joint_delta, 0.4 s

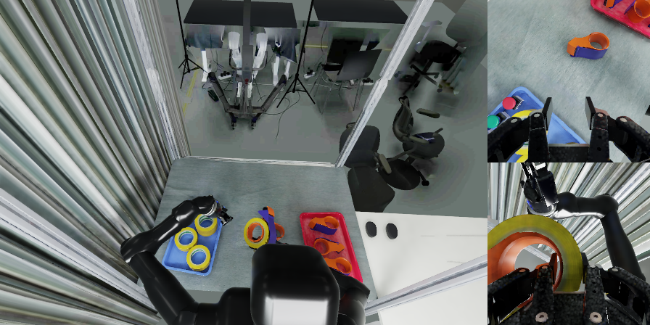R joints -32 -28 65 -97 -104 4 52, 292 33 316, -2 82 57, -84 30 -46, 32. L joints -71 48 -70 -102 -7 -6 -63, 432 155 270, 26 -43 -86, -82 -57 4, 46. Camera -67 69 1284, 62 3 -78, 6 -100 2

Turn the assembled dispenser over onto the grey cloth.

R366448547523634659512468 L594514453625394399612501
